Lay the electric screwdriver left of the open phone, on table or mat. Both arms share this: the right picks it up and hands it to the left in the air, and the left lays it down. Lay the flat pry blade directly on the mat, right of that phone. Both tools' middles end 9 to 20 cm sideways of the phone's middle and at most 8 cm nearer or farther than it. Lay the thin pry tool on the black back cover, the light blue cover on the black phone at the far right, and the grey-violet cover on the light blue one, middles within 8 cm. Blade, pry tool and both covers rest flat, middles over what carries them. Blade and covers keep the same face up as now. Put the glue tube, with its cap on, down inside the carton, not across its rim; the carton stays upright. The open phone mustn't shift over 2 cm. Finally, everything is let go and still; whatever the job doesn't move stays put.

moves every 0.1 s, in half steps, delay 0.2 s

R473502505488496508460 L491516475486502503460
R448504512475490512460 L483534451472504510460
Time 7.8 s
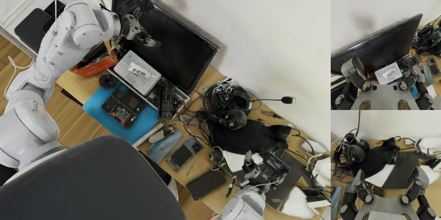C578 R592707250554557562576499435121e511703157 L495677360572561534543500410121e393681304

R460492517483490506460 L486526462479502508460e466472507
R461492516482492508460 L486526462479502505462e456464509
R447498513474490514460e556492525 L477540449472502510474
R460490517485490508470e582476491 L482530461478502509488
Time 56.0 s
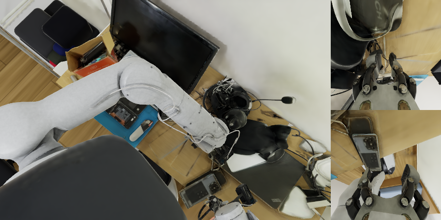C578 R550733206500600499546499411088e567600171 L540749271500600500427500432018e486636299

L504512496e516484471
L506508508
L503508508
L501510501
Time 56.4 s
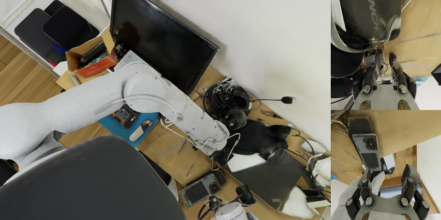C578 R550733206500600499546499411088e567600171 L541752269500600500427500432018e489636295

L500510500e507496487
L500508500e507494487
L500500500
L500500500
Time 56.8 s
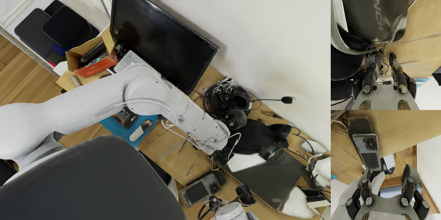C578 R550733206500600499546499411088e567600171 L541753270500600500427500432018e489636293

L501496501
L500494500
L501494501
hold
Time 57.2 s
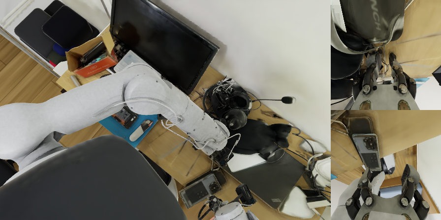C578 R550733206500600499546499411088e567600171 L541752269500600500426500432018e489635294

hold
L493490510500498500500
L485482522
L479486532
L476494532499498499500
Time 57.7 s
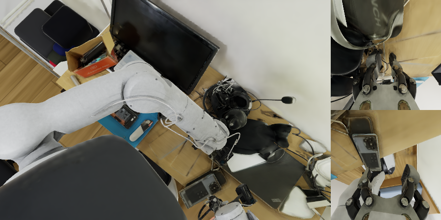C578 R550733206500600499546499411088e567600171 L539751271499600500427500432018e488633296

L474500531e495472512
L480500528e500474500
L485498525
L491500513
